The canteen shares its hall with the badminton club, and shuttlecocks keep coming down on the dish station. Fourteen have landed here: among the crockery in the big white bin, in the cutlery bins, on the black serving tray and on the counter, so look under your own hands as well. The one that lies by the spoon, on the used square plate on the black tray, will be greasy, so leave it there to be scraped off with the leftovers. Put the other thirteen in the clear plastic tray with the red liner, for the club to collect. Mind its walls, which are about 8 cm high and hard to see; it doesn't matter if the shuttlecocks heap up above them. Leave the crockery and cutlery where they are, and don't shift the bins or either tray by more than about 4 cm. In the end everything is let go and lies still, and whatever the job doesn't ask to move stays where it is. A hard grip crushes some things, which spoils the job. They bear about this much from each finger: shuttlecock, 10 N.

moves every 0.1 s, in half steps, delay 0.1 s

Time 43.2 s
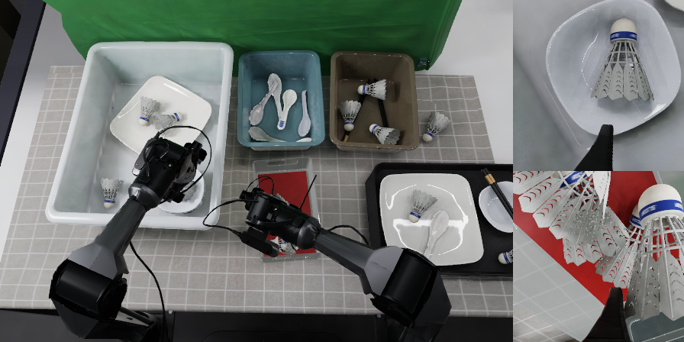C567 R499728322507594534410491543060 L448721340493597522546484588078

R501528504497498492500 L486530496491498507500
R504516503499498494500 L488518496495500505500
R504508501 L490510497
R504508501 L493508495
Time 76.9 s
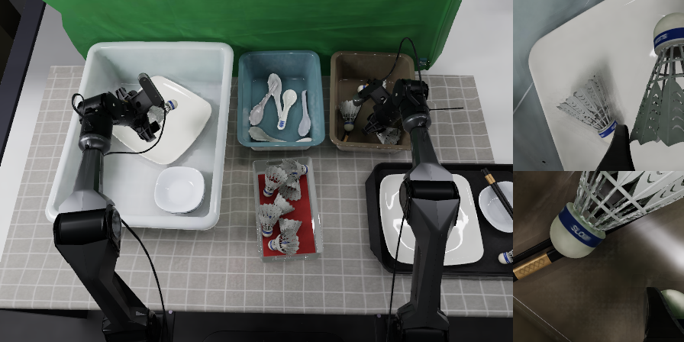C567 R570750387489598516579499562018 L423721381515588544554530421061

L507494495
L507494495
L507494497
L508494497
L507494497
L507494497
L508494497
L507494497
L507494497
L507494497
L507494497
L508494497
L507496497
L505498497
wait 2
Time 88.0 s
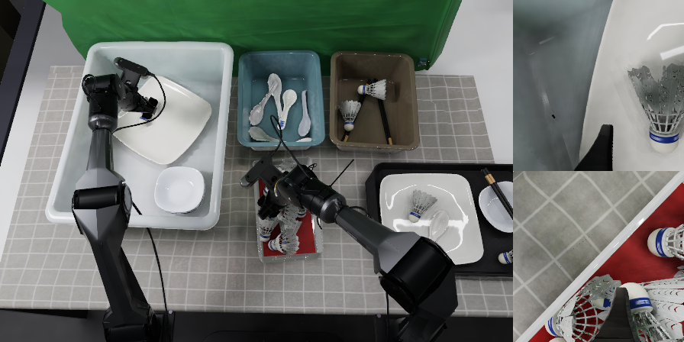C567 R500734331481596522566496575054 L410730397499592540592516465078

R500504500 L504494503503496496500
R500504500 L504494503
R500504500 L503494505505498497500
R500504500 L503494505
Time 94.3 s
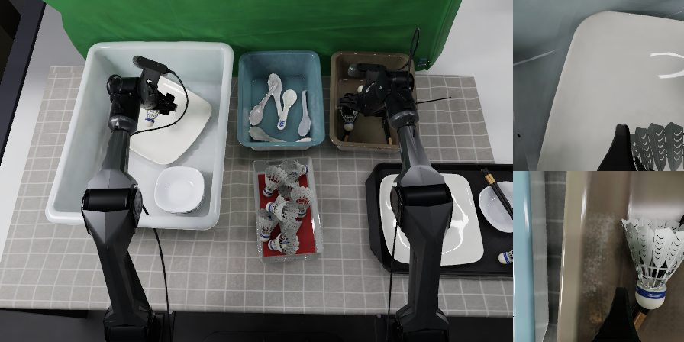C567 R554735390484595527599517501054 L422729399498589545594517470060

hold
hold
hold
hold
hold
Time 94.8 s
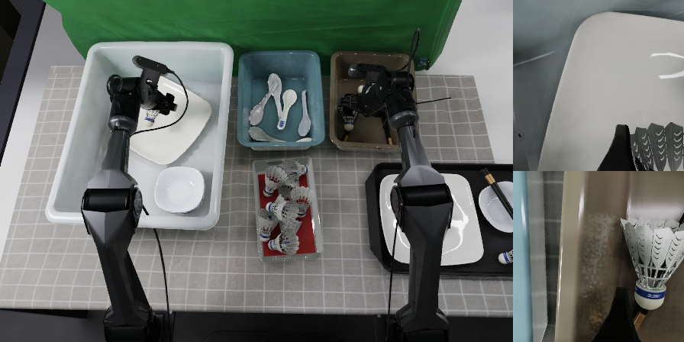C567 R554736390484595527599517501054 L422729399498589545594517470060

hold
R498512502498500502490 L516488490500504498500
R497528504496500501490 L531476480500506498500
R495544505492500501494 L558458464503512494500
R495560507492500499500 L577444455503518490500
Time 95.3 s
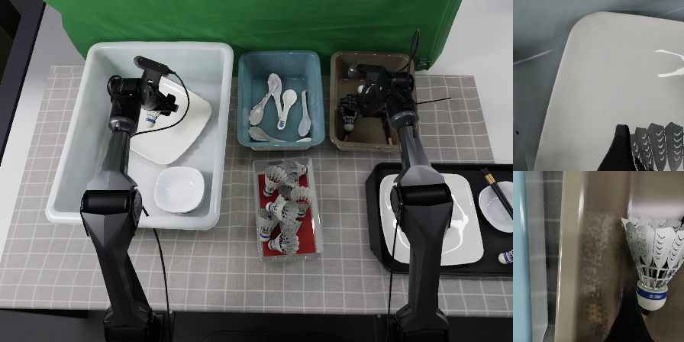C567 R554738391483595526598517501045 L426725396499589546593517467060

R495560505492500499500 L599430442508524485500
R493554505492500499500 L612422435511526481500
R493542505494498499500 L619416430513528478500
R493532503 L621416429514530476500
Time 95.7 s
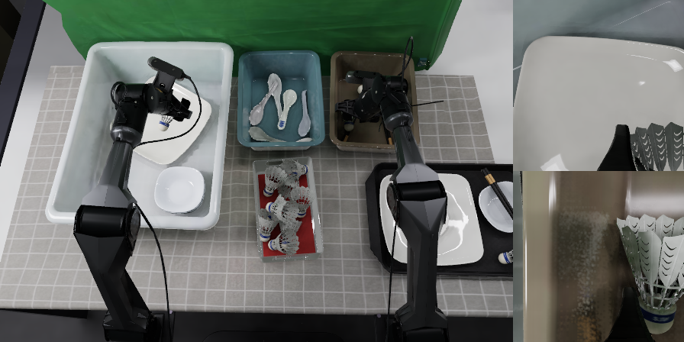C567 R554746391483596522598517499044 L440714387511586549589513457060

R492520501 L622418427516530474500
R492512501 L622420427516532472500
R492510499 L628440423512532471500
R492510499 L633458420508534473500
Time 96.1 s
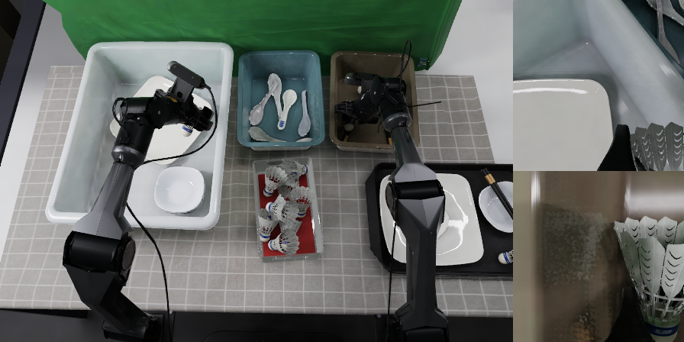C567 R554748392483596521598517499044 L463698373534578553580505441060

R492510499 L638490415500536474500
R492510499 L638512415493536477500
R492510499 L638526415489536478500
R494508499 L638530413489536480500
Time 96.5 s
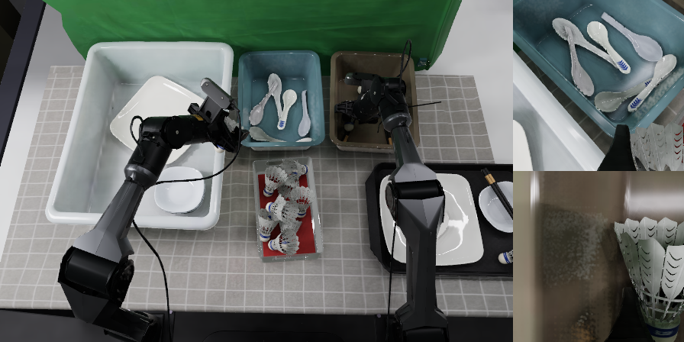C567 R554748392483596521599517499044 L486699358554573543566495425060

R494506499 L634532414488534482500
R496504499 L629536418488532484500
R496504499 L606558434481526489500
R494504499 L584584447476520497500
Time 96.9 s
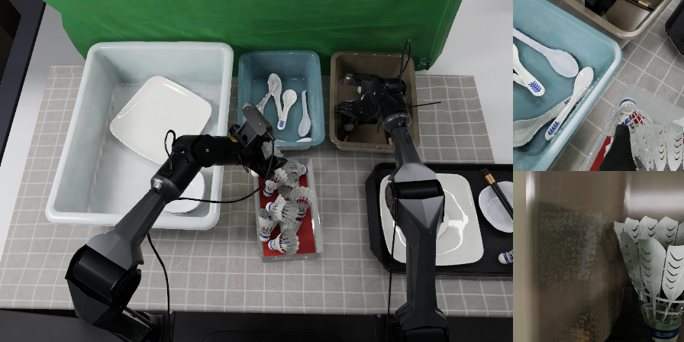C567 R554748392483596521599517499044 L507703344566570527550486414060

R494504499 L551602469475510505500
R494504499 L529606484475504508500
R496506499 L513594496478500509500
R496504499 L506582499481500507500
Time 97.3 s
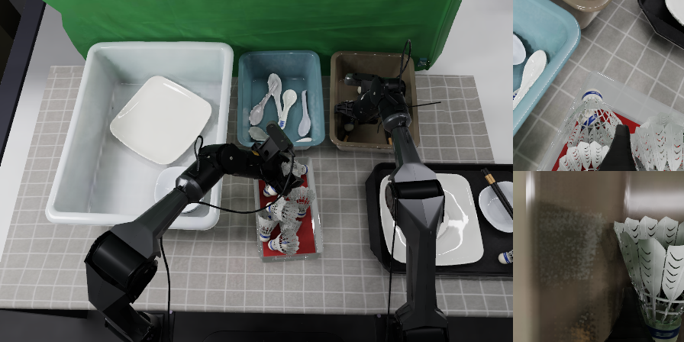C567 R554748392483596521599517499044 L513719340564575516547478414060

R496504499 L505564497485500506500
R496504499 L505550497487500504500
R496504499 L504534499492500503500
R498504500 L504522499494500501500
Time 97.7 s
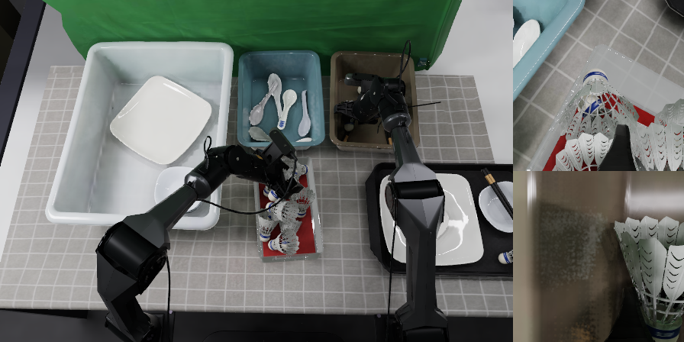C567 R554748391483596521599517499044 L513726340562578512547475416060

R498504500 L504516499
R498504500 L504514499
R498504500 L505514497494500499518
R496504499 L505514497494500499518
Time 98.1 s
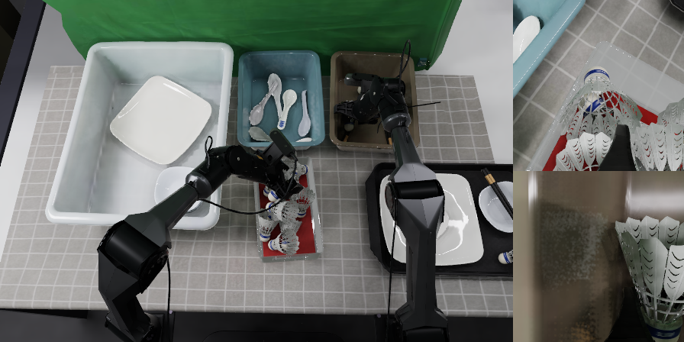C567 R554749391483596521599517499044 L513726340562578512547475416068

R498504500 L505514497494500499509
L505514497
L503514496
L502512498
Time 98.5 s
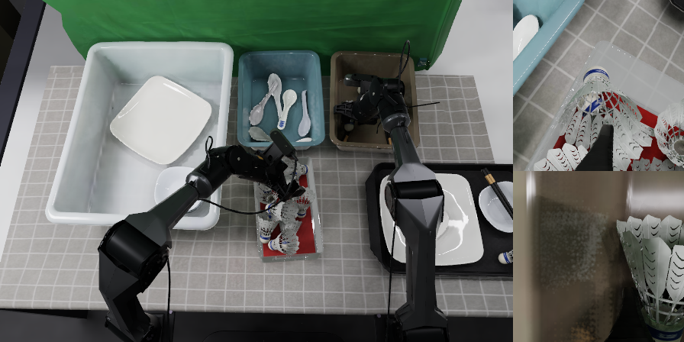C567 R554749391483596521599517499044 L513727340562578511547474416077

L500506498
L500504498
hold
hold
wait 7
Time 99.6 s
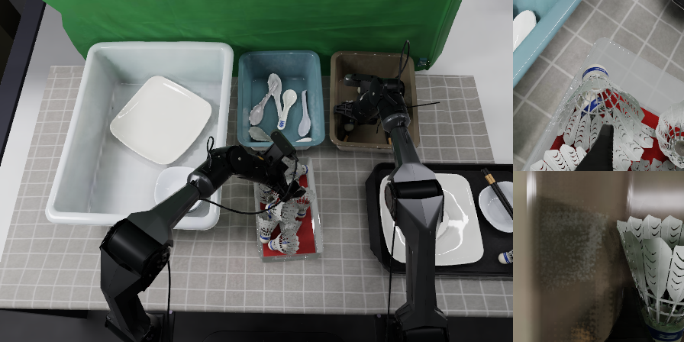C567 R554749391483596521599517500044 L513728340562578510547473416077

R500500500500500500487 L488482496502500498500
R500500500500500500487 L477466495506498499500
R500498500500500500494 L451440489512496500500
L428418484518494503500
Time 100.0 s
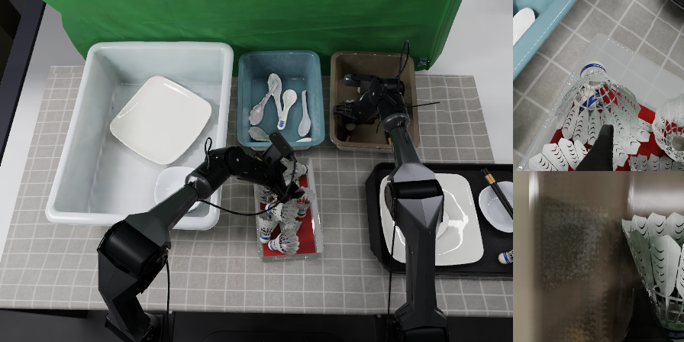C567 R554749391483596521599517500032 L512726338562577511548473416077

L396412477521492509500
L377414470522492515500
L363420466525488520500
L358424463527486524500
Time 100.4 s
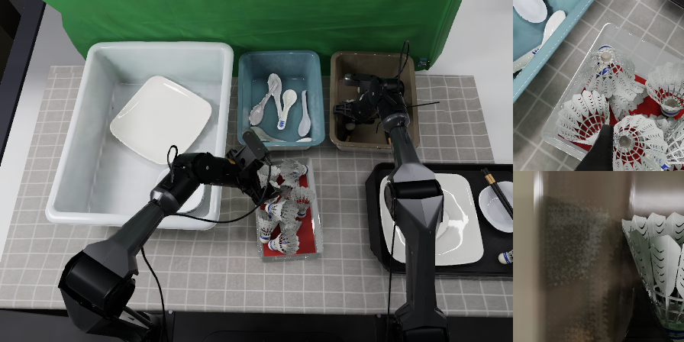C567 R554749392483596521599517500032 L493710333557579523551487415077

L354434463529482526500
L350442462526480530500
L348466462522474531500
L346484460516470533500
